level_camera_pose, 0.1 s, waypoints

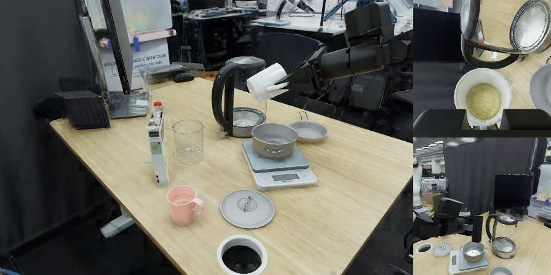R 162 210 601, -74 37 56, 38 92 -10, 7. Camera 443, -2 50 87, 100 4 0
R541552400426537556538592490007

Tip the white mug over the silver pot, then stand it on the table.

R539558397416530544522595477000
